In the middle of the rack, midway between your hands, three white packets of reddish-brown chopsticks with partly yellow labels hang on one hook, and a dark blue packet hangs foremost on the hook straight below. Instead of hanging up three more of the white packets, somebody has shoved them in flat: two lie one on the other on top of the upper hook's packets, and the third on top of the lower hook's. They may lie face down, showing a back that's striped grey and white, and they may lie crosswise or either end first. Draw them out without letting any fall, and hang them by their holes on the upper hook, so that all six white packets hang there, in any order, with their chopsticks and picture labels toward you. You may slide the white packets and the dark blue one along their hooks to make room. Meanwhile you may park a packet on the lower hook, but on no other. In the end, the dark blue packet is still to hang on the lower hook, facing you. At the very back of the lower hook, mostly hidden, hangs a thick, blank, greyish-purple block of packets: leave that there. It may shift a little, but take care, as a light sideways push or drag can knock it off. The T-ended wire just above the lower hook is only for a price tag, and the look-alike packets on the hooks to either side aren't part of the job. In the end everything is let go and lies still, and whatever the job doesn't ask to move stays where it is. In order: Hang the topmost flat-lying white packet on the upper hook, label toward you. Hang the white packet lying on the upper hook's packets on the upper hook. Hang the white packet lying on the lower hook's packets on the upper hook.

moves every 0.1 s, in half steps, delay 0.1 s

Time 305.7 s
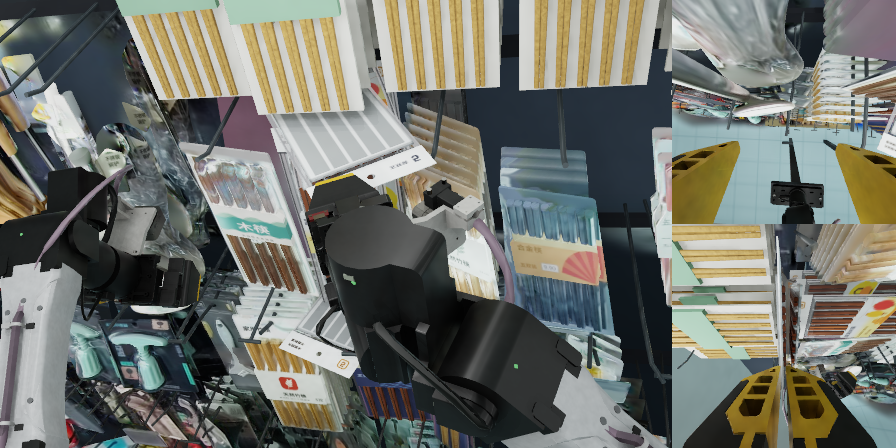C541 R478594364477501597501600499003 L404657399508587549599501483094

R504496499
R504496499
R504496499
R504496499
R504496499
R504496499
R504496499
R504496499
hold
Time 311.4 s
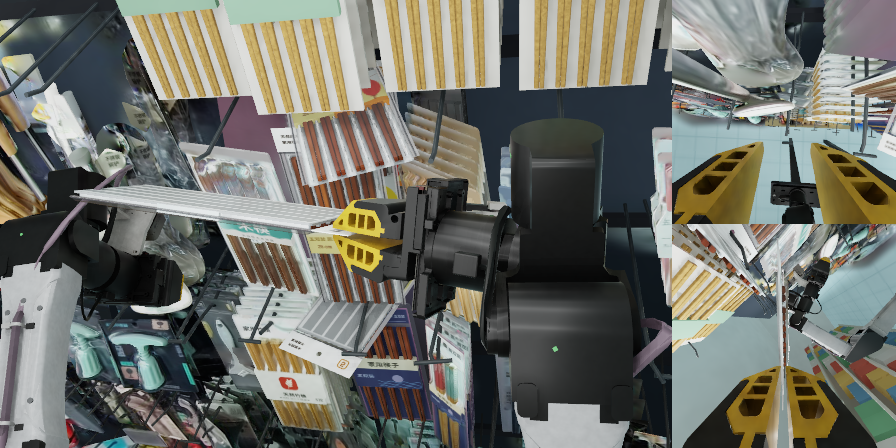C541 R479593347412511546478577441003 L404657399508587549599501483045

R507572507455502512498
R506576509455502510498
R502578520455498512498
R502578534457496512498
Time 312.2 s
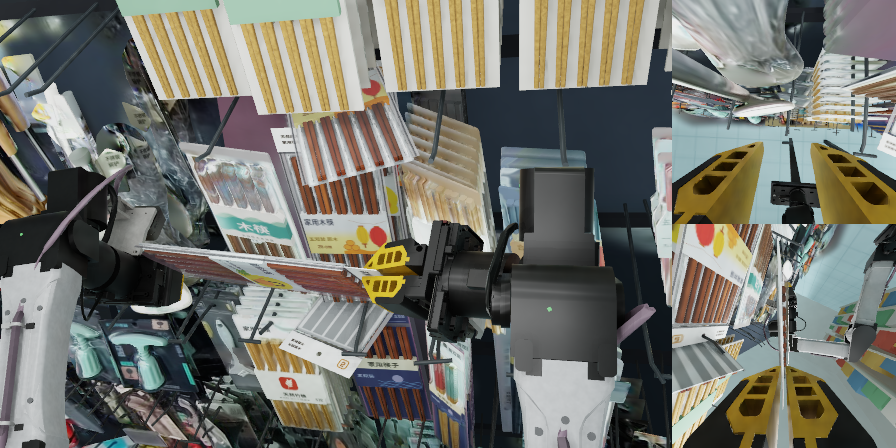C541 R482616354412522542470542414003 L404657398508587549599501483045

R497568505491496494498 L514500487503514504500
R490566492498492488498 L519496482505520505500
R484572480503488483498 L525496479507524505500
R482584477505486481498 L528496477507528507500
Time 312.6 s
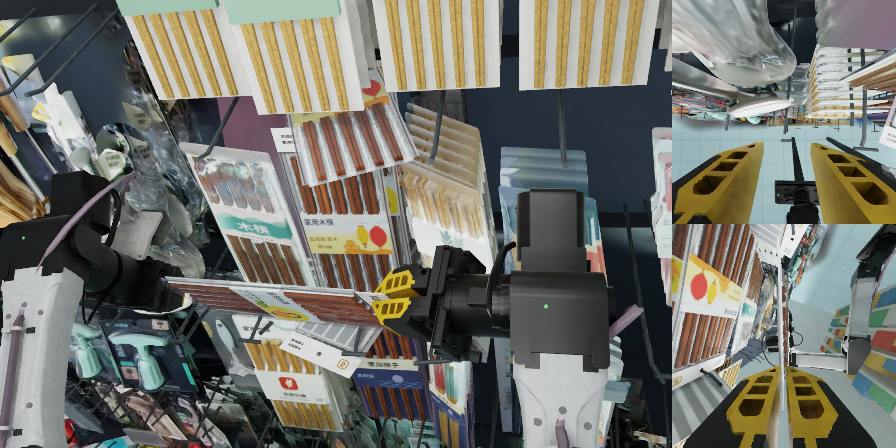C541 R482628355413530539472536411003 L405658397509587548597503477045

R478584467505484481498 L532492476509532506500
R476582458501482482498 L536492475510536508500
R475576450501480482498 L536494475508538509500
R480580477503486483498 L539494471510542508500
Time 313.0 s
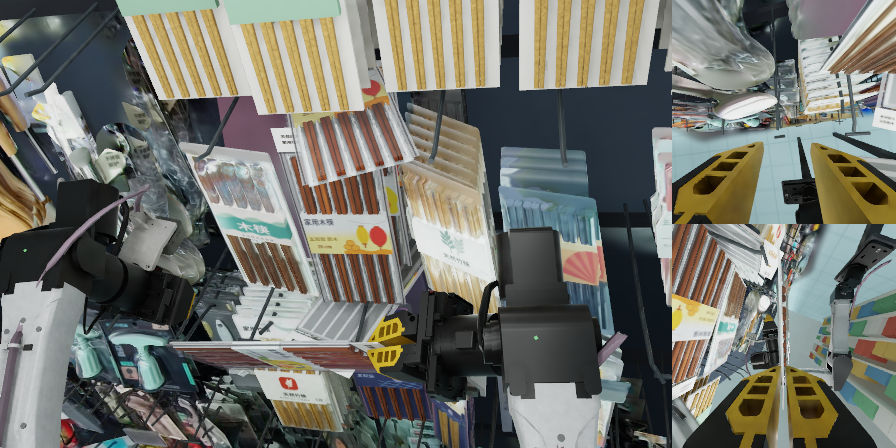C541 R478642349414539532484538409003 L410657393512586549592509461045

R484588503503492485498 L541496468510546508500
R490576514500498488498 L537496471507540507500
R491570520495502493498 L539494469509544506500
R490562522497504494498 L544498462510548508500
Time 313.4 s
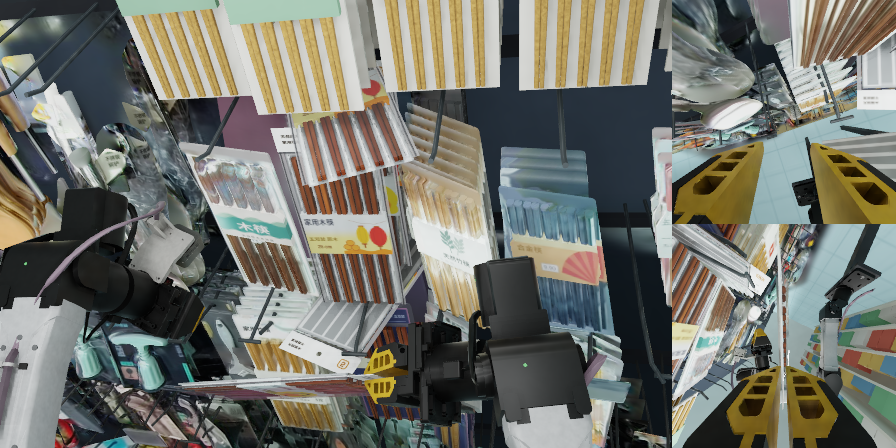C541 R477652350416544531489543410003 L414657389517585550583515446045

R487556517 L547502455510554510500
R485550509492502499498 L546500453512556510500
R490534500494500501498 L544502451512556510500
R493522493 L542504452512558510500
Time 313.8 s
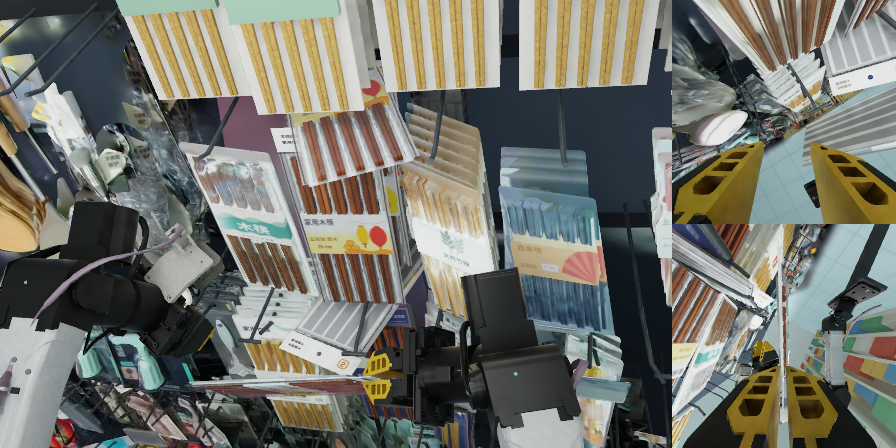C541 R475659355417545533488544411003 L420657383524584549566523429045

R494512491 L542506450512558510500
R493510493 L540508450512558510500
R493510493 L540510450512558510500
R493510493 L538510451512558510500
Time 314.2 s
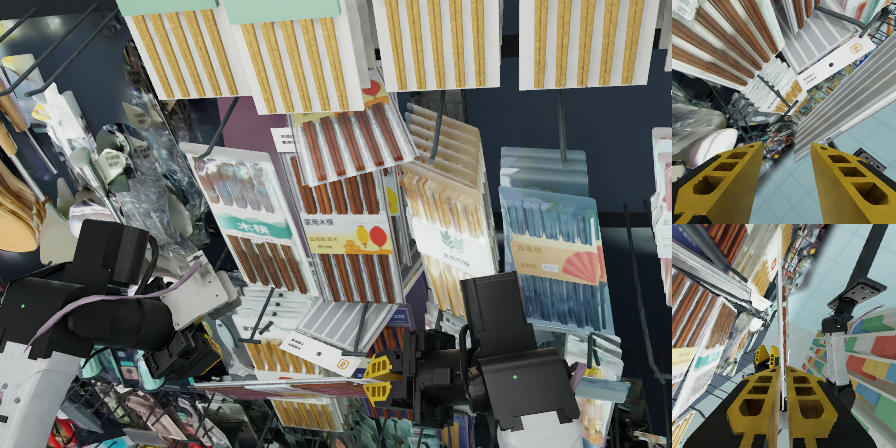C541 R475659355417545534487543411003 L427658376533582546539532414045

R493512493 L534512451512556510500
R493512493 L532514450512556510500
R493512493 L528514450512554508500
R495512493 L523514449509552506500
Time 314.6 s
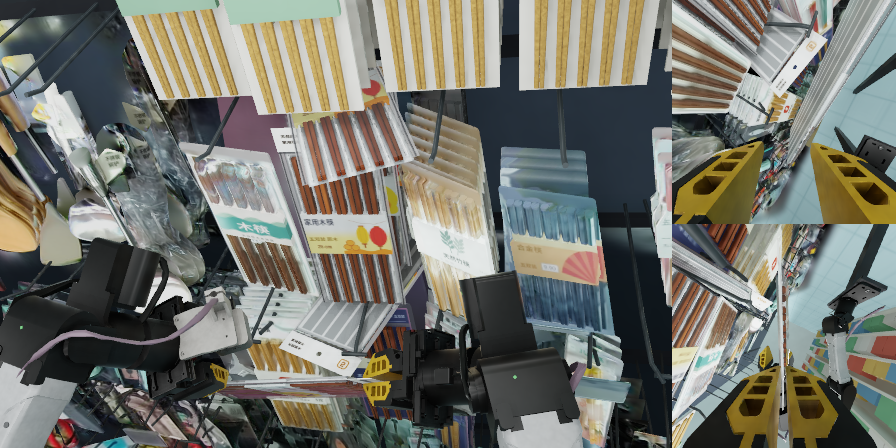C541 R475659355417545534487543411003 L430660370539582542516539409045

R495512493 L516510452505544507500
R495508493 L512508455503536506500
R495506493 L509506462503528504500
R495506493 L507506470500520502500
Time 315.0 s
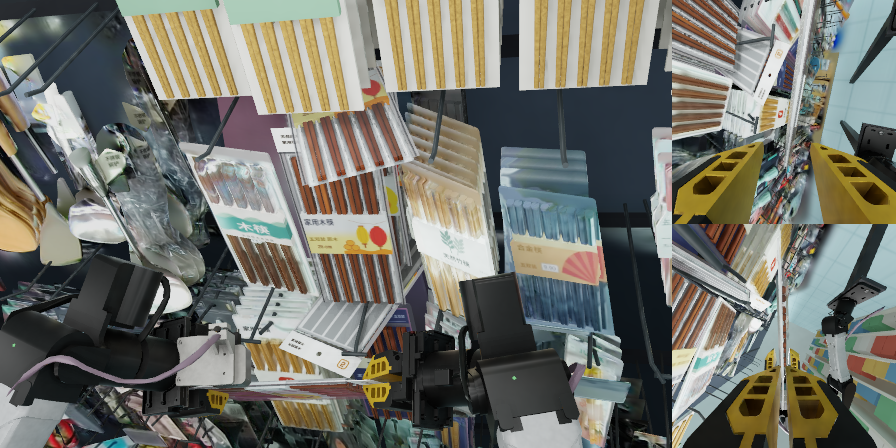C541 R475660354417545533487543410003 L432661363543582537496543410045

R495506495 L509510480500514500500
R495506495 L510514490498510498500
R497506496 L511516494498508498500
R497504496 L514514498500506498500
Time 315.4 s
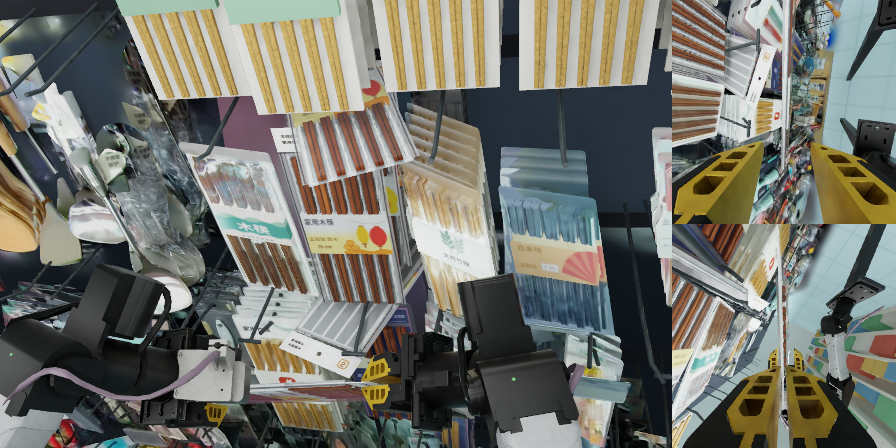C541 R475660354417545532488542410003 L432663361544583535491543410045

R497504496 L516514497500506498500
R497504496 L512508498
R498504498 L506504499
R498504498 L504500499
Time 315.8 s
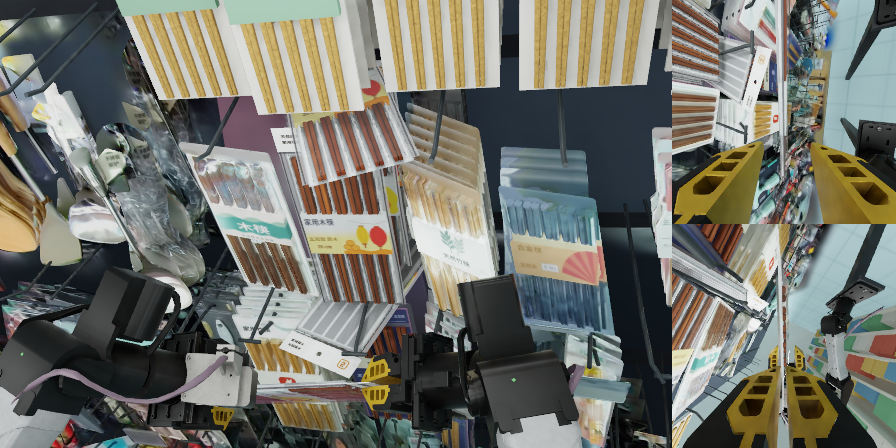C541 R475660354417545532488542410003 L433665361544583534488543410045

R498504498 L504500497
R498504498 L504500497
R498504498 L504500499
L504500497
L504500497
L504500497
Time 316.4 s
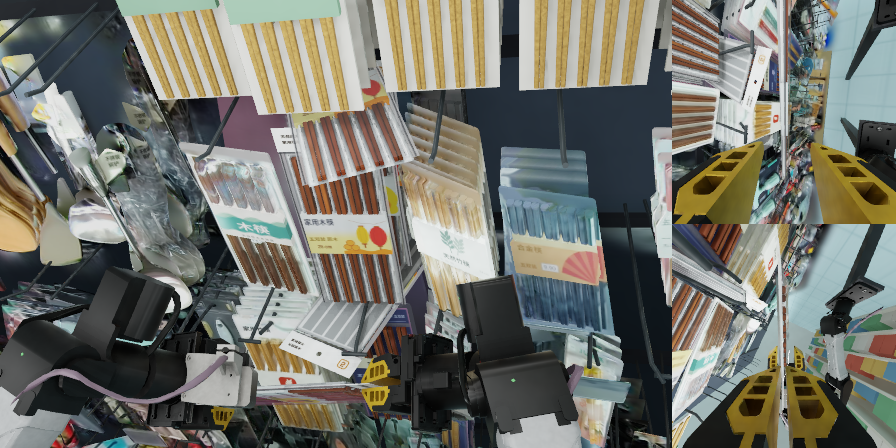C541 R474661354417545532488542410003 L433665361544583534488543410045

L504500497
L504500497
L504500499
L504500499
hold
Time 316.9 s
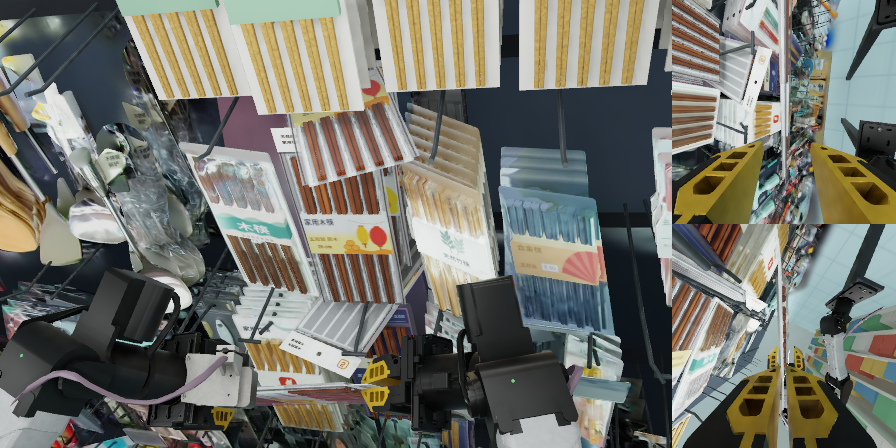C541 R474661354417545532488542410003 L434665361544583534489543410045

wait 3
L506506501
L509512504
L512520508
L512526510
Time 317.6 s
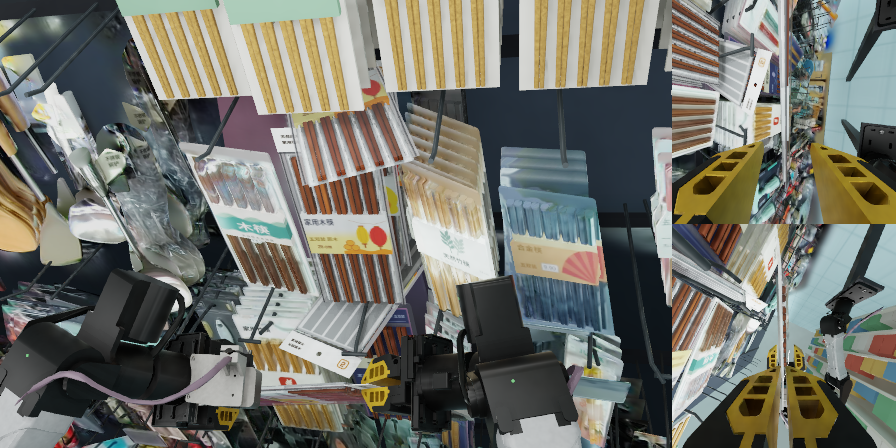C541 R474661354417545532488542410003 L435666361546582534488543411045

L512530510
L512532512
L513532514
L513532514
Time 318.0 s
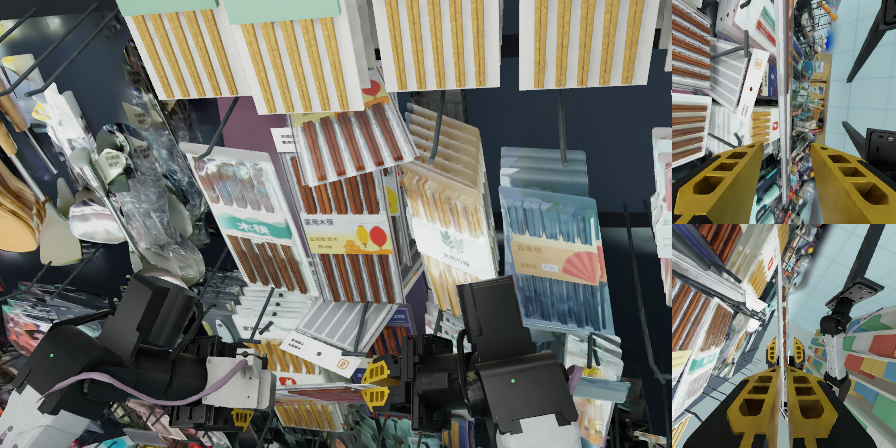C541 R474661354417545532488542410003 L438671363546582533488543411045

L510530510
L510528510
L506522509
L503516508
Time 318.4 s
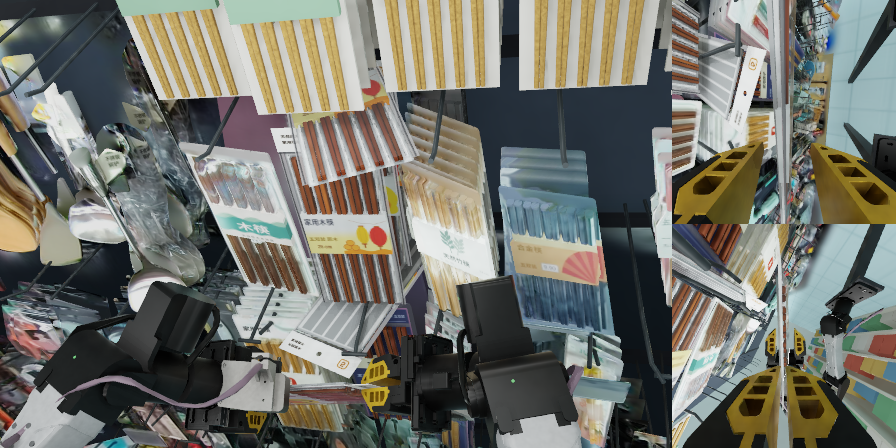C541 R474661354417545532488542410003 L441676365546582533488543411045

L501510506
L499506504
L498504502500500502460
L498504502500500502460
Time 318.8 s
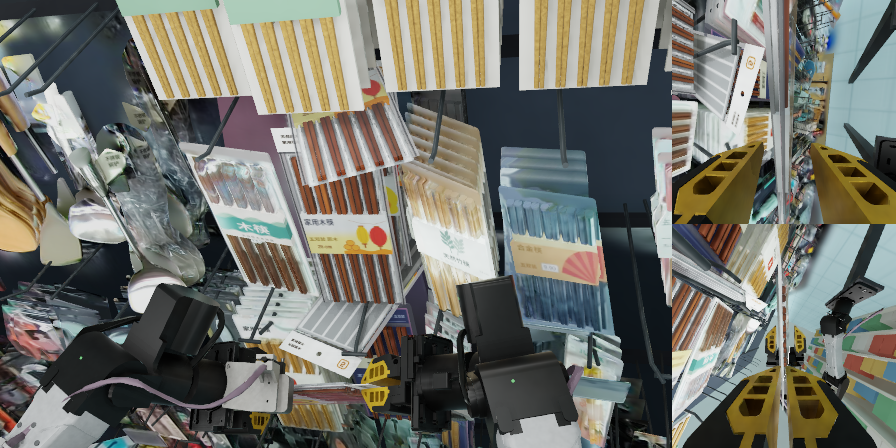C541 R474661354417545532488542410003 L441677365546582533488543410033

L499502504502500502479
L498504502500500502491
L498504502500500502492
L500504502500500502492
L498504502
L498504502
R500498500500502500534 L500504502
R500498500500502500534 L500506502
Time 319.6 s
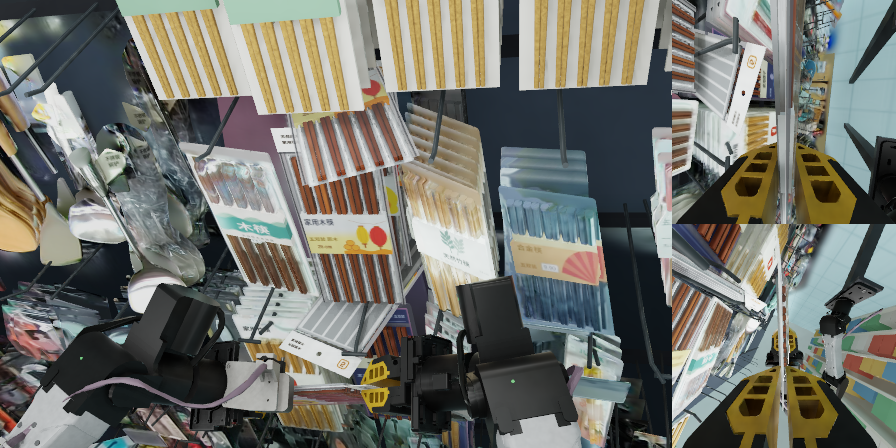C541 R474661354416545532489542410009 L441677366546582534489543410009

R502502500498502498519
R502506502
R502506502 L501498504
R505506503 L501496504
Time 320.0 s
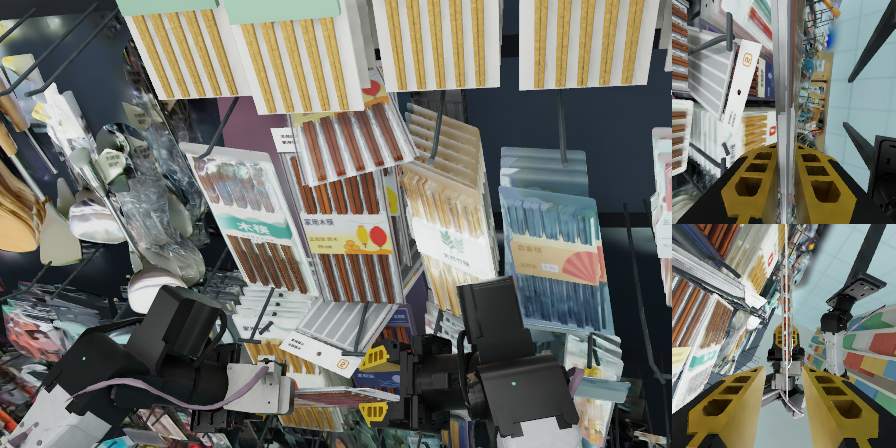C541 R474660353416544532488542410035 L441678366545583534489543410009

R516500497 L500496502
R527494493 L500496502
R537482493505500495500 L500496502
R538470495513498496500 L500496502
R534474498515496495494 L495492495497498492492
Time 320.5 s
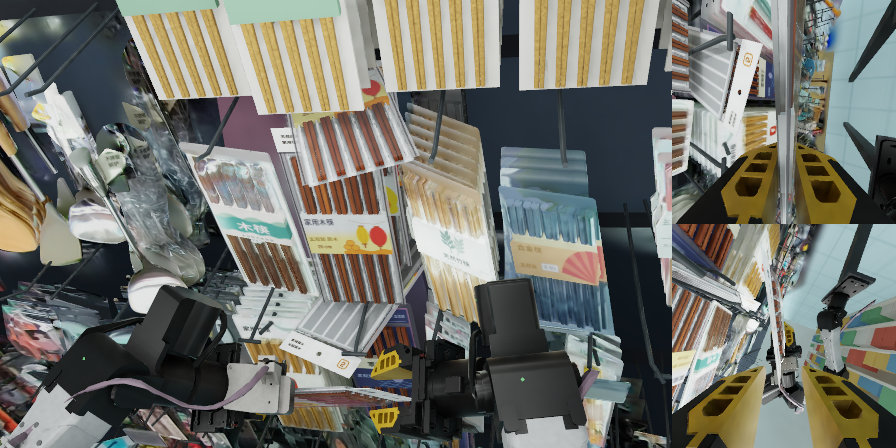C541 R478659350416545531486536408035 L441678366545583534489543410009

R532478498517494495494 L489488486491494485492
R530470509525498489500 L486484476484490477492
R528462519532500486500 L482478469480486469492
R523450526537506479500 L490470469477486462492
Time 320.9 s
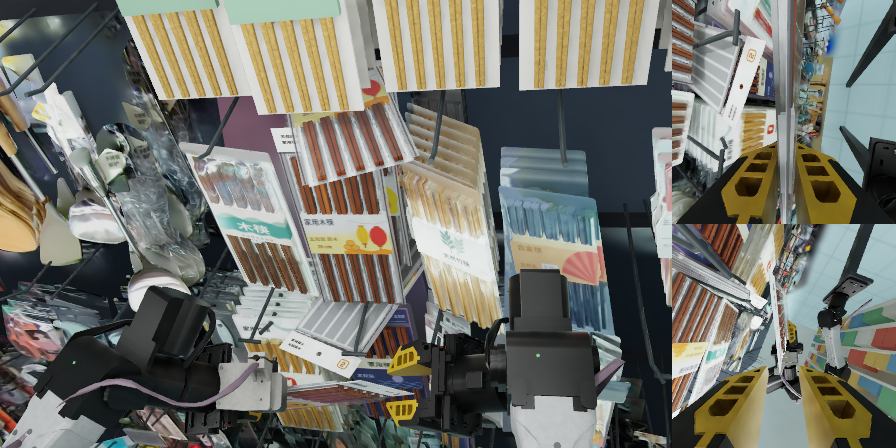C541 R483655350417544533485540410030 L439677364548581533495540408009

R521446529538512475500 L499464474476486458492
R520440533537520471500 L515456479475488452492
R517440527533526470500 L525446483478490447492
R517440527529530470500 L532438488481492442492
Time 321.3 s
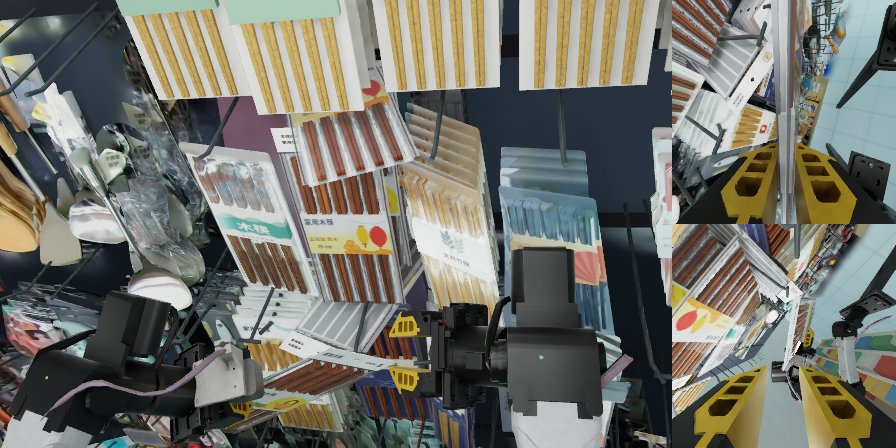C541 R484645355422542547487562423030 L437673362559575531513529405009

R522444531528536473500 L535432492483494440492
R525446536528538473500 L534430496485496438492
R529446539530542472500 L530432497485496438492
R532440541532544474500 L524436496485498438492
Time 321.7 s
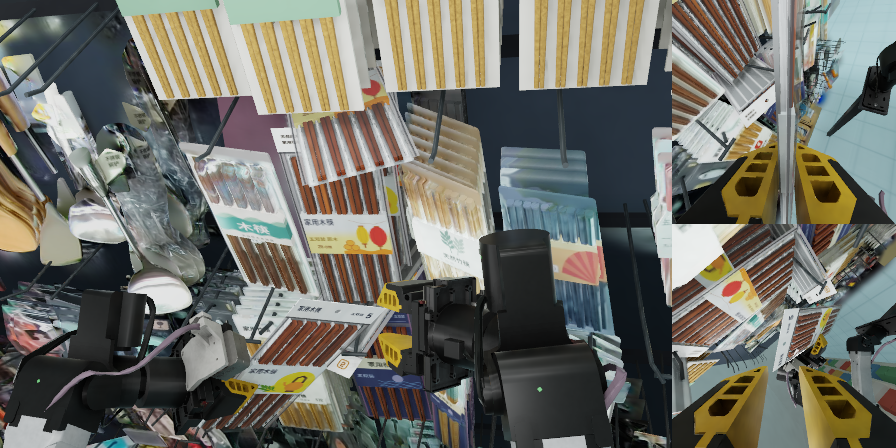C541 R483633357431539561488578438030 L440665364575559532526518405009

R536438542534546476500 L517442493483500440492
R540436544536548475500 L513448492484504444492
R543436545538548475500 L508448490485506448492
R543432545538550475500 L508460486489508461492
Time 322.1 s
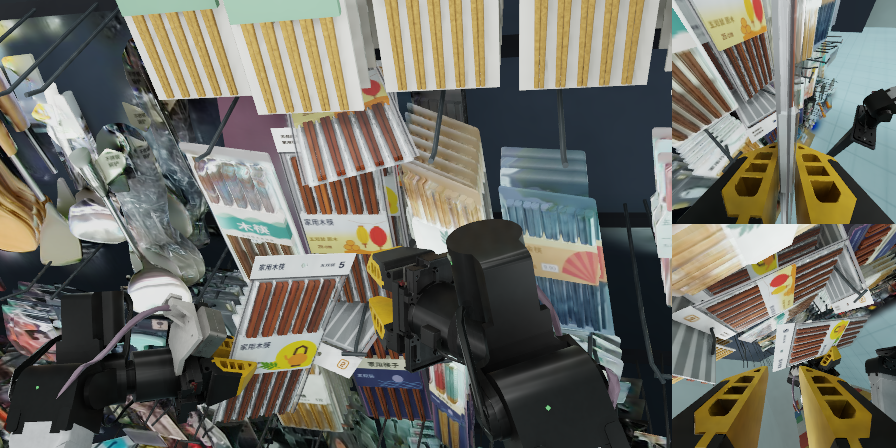C541 R482622360441529575489589457030 L442659366586540533534504406009

R544432543538550475500 L508470486493508475492
R548430540540550474500 L508480488497508484492
R551430534540552473500 L504486491500504488492
R556432520536548473500 L503490493500504490492
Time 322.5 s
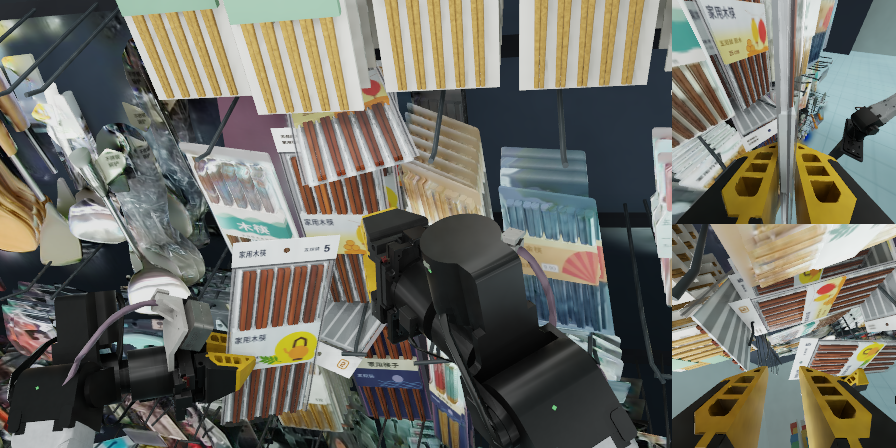C541 R483610364454515587490597478030 L442655365590531530532498405009

R559440512530544476500 L501492492499504492492
R556452506523538480500 L501490494499502494492
R550460505517530483500 L501490494499502494492
R546466508514524485500 L501490494501502494492
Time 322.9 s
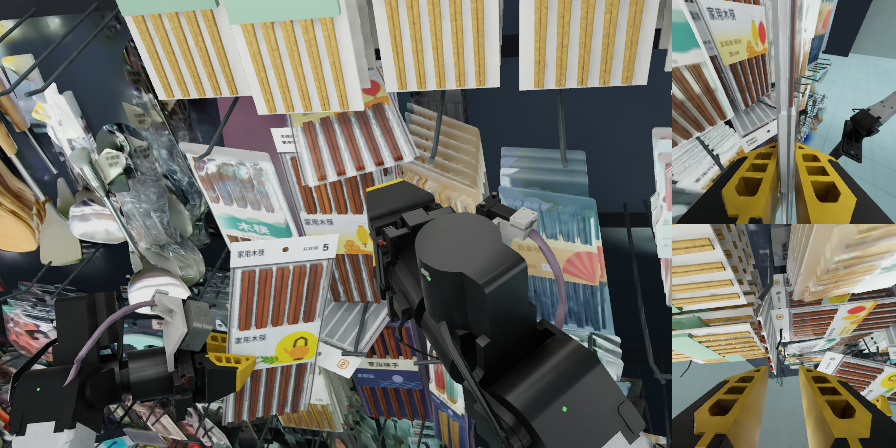C541 R487601365466504594495600494030 L443655365590531530532497405009

R540470509510520488500 L501490494501502494492
R529478517506518489500 L501490494501502494492
R518486521503514491500 L501490494501504494492
R511492526501512492500 L501490494501504496492
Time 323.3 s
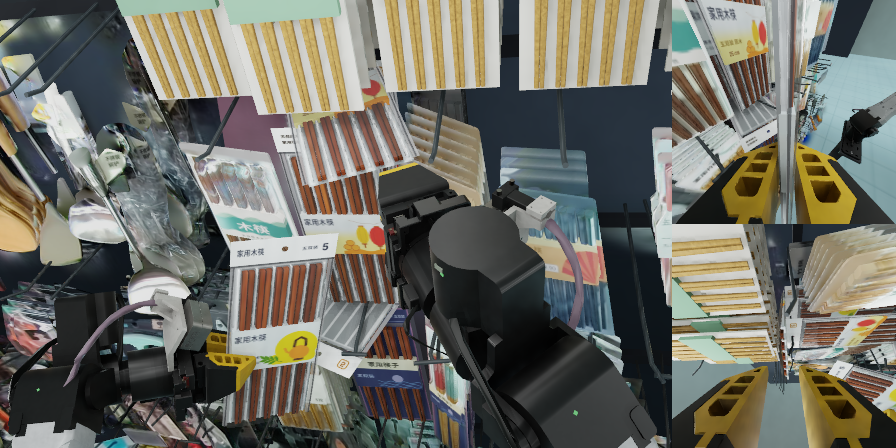C541 R491597365471500596496600499030 L443655365590530530532496405009

R509492529501510492500 L501490494501504496492
R511490525501510492500 L501490496501502496492
R511490518503508493500 L501490496503502495492
R512490512503508493500 L501490496503502495492
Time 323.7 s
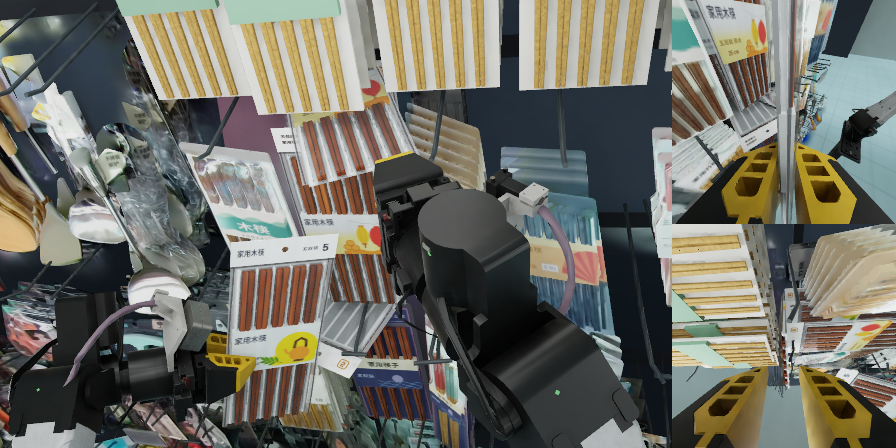C541 R490596368472501596497600498030 L443655365591531530532496405009

R514492508503508493500 L501490496501502496492
R514496508501510494500 L501492494501504496492
R516496507501510494500 L501492494501504496492
R516496507501510494500 L501490494501502496492
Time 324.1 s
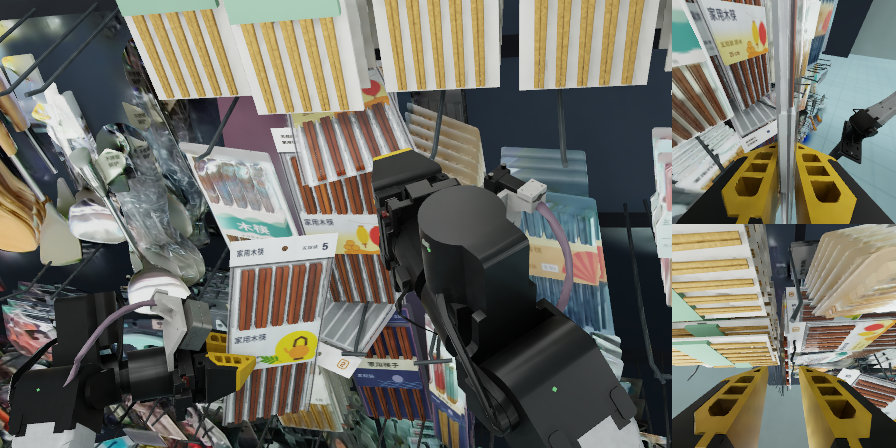C541 R490596368472500596497600499030 L443655365591530530532496405009

R516496507501510494500 L501490496501502496492
R516496507501510494500 L501490496501502496492
R516496507501510494500 L501490496501504496492
R513498506501510494500 L501490496501502496492
R511502504499508494500 L501490496503502495492
R509502504499506496500 L501490496501502496492
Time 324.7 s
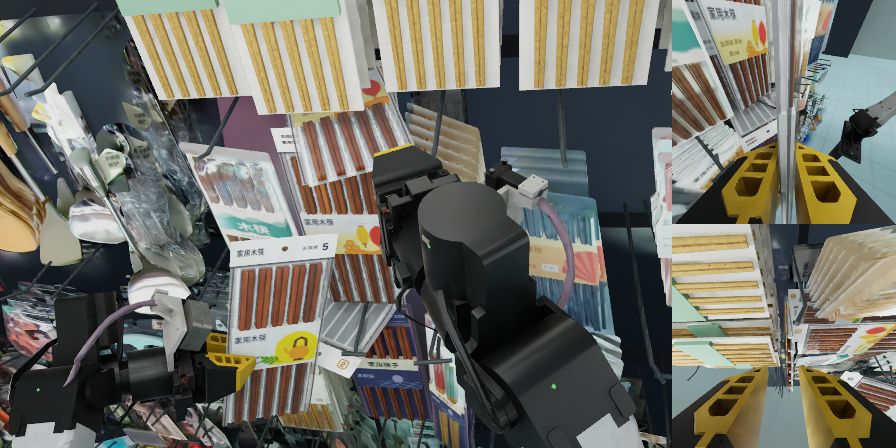C541 R491595369473500596498600500030 L443655365591530530532496405009

R507502503 L501492494501504496492
R507502503 L501492494501504496492
R507502503 L501492494501504496492
R506502501 L501490496501504496492
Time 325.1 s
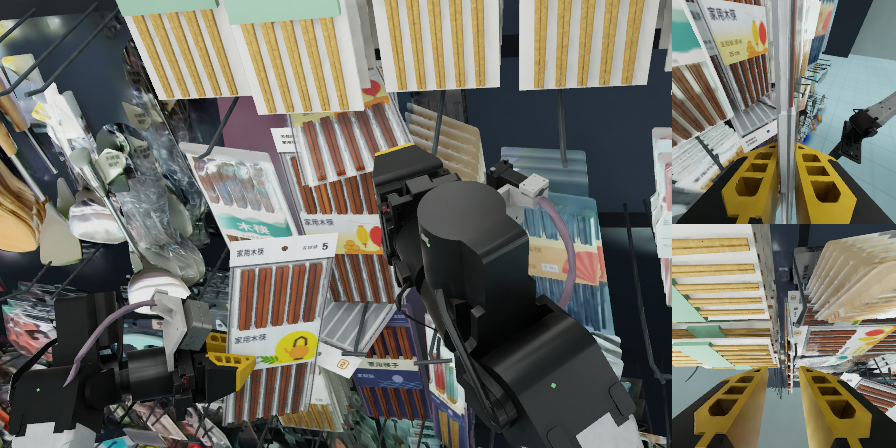C541 R491595369474500596499600500030 L443655365591530530532496405009

R504502501 L501490496501502496492
R504502501 L501490496501502496492
R504502501 L501490496501502496492
R504502501 L501490496503504495492
R504502501 L501490496501504496492
R504502501 L501490494501504496492
R504502501 L501490496501502496492
R504502501 L501490496503502495492
R504502501 L501490496503502495492
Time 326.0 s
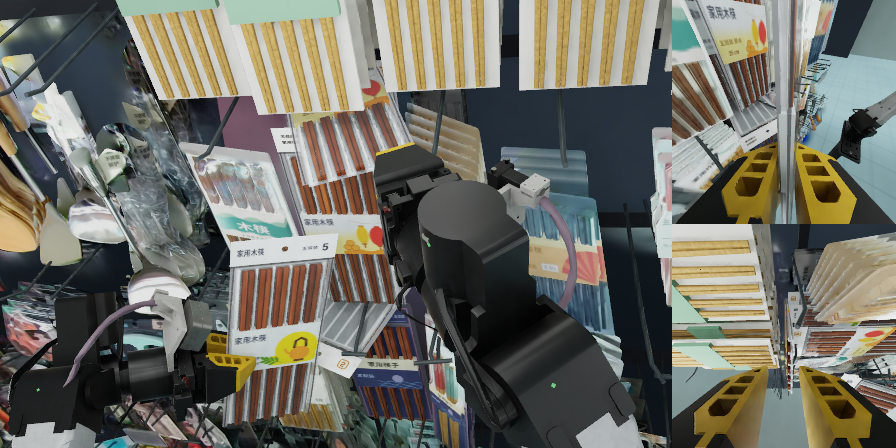C541 R491595369474500597499600500030 L443655365591530530532496405009

R504502501 L501490494501504496492
R504502501 L501492494
L501492494501504496492
L501490496503504495492
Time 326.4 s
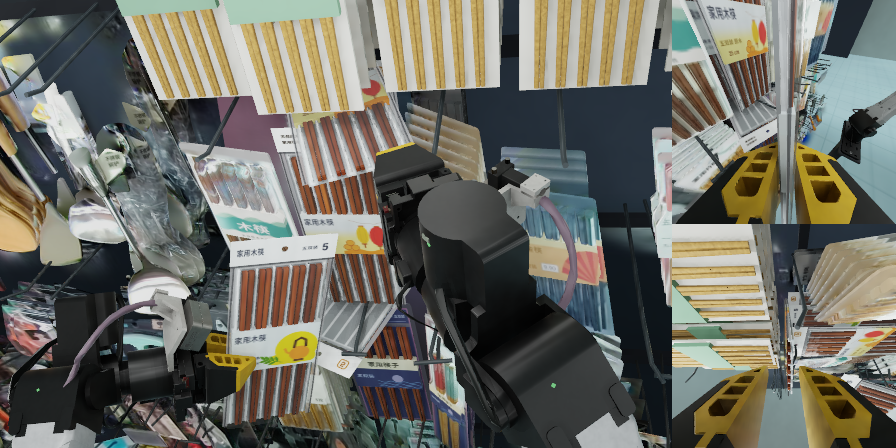C541 R491595369474500597500600500030 L443655365591530530532496405009

L501490496503502495492
R501504508 L501490496501502496492
R499508514 L501490496501502496492
R494508525 L501492494501504496492
R486508533 L501492496501504496492
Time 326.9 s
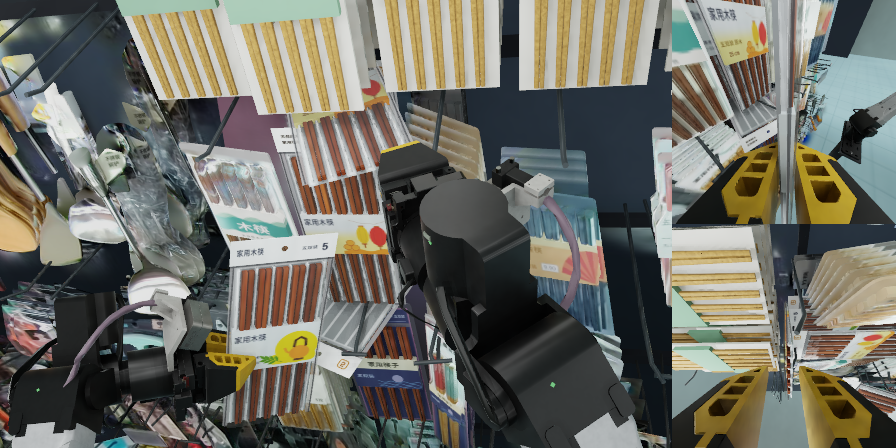C541 R493595370477500597499600500030 L443655365591530530532496405009

R479514542 L501490496501504496492
R476514545498494498500 L501490496501502496492
R477510543498494498500 L501490496501502496492
R478508536498494500500 L501490496501502496492
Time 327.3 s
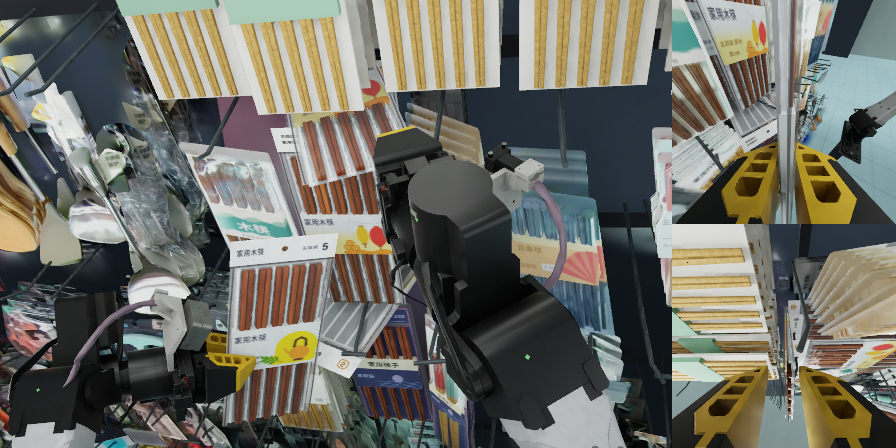C541 R492596377479500598500600500030 L443655365591530530532496405009

R482504524500492500500 L501490496501504496492
R483498517502492502500 L501490496503504495492
R486492511504494501500 L501490496503504495492
R486494513502494502500 L501490496501504496492
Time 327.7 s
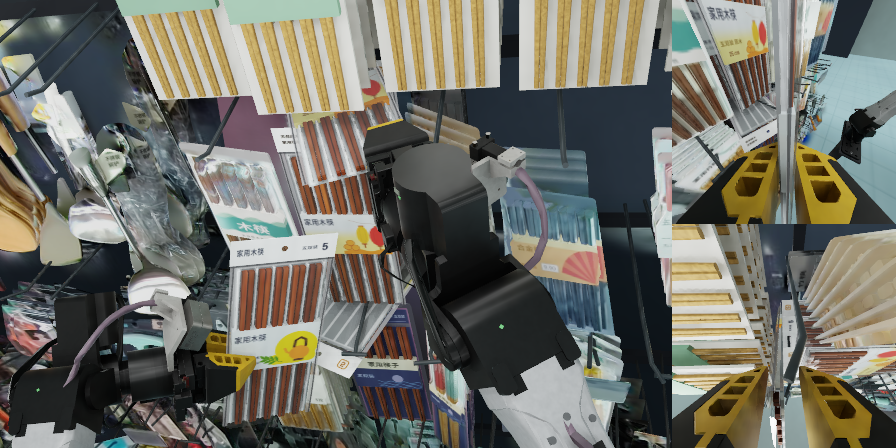C541 R490598382478503598501600497030 L443655365591530530532496405009

R488496514 L501490496501504496492
R488494512502494502500 L501490496503502495492
R491490504505494503500 L501490496501502496492
R492488499505494503500 L501492496501504496492
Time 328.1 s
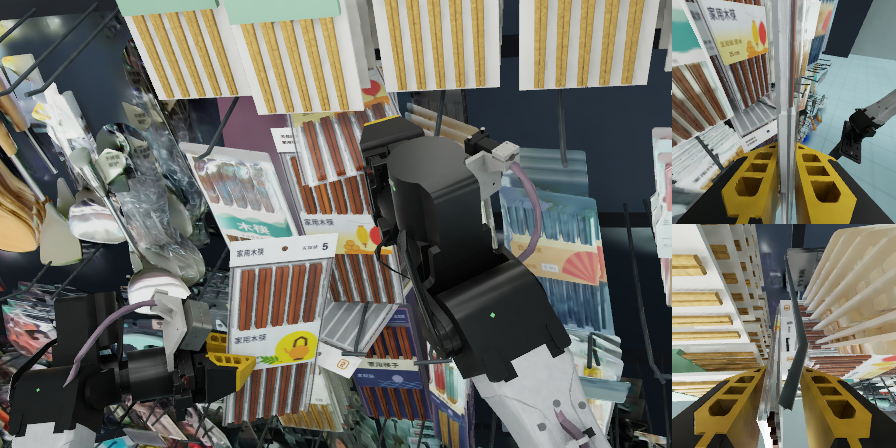C541 R489598385478503598501600497030 L443655365591530530532496405009

R491492497502494502470 L501492494
R491492497502494502470 L501492494501504496492
R491496497502494502491 L501490496501502496492
R490506500500494500492 L501490496501502496492
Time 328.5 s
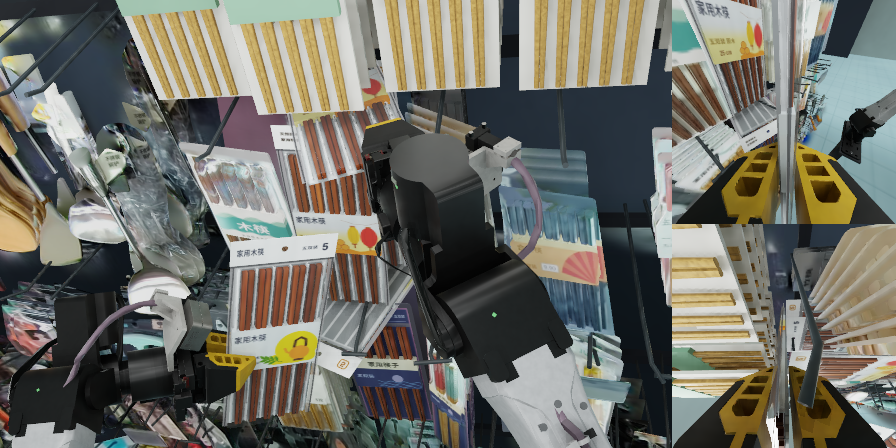C541 R489596385478501598500600499009 L443655365591530530532496405009

R492504499500496500492 L501490496501502496492
R492500499 L501490496501504496492
R492494499 L501490496501504496492
R492494499 L501490496503504495492
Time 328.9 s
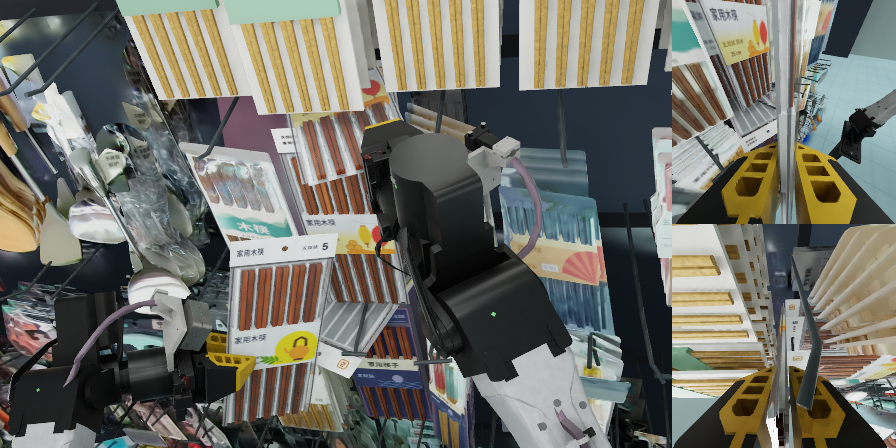C541 R489596385478502598501600498009 L443655365591530530532496405009

R491494497 L501490496501502496492
R491496497 L501490496501502496492
R491494496 L501490496501504496492
R491496497 L501490496503504495492
R491496497 L501490496503504495492
R491496496500494502492 L501490496501502496492
R491496496 L501490496501504496492
R491496497 L501490496501504496492
R493496497 L501490496503504495492
R493496497 L501490496501502496492
R493496497 L501490496501502496492
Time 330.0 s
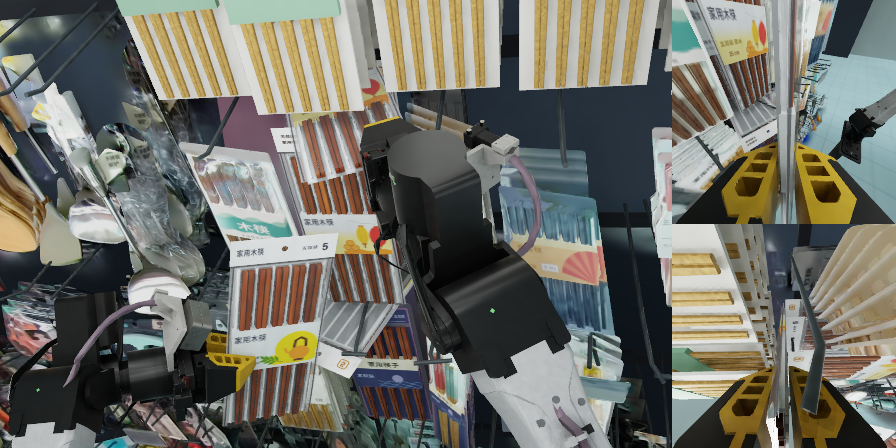C541 R489596385478502597501600498009 L443655365591530530532496405009

R493496497 L501490496501504496492
R493496497 L501490496503504495492
R493496497 L501490496503504495492
R493496497 L501490496501502496492
R495496497 L501490496501504496492
R496496499 L501490496501504496492
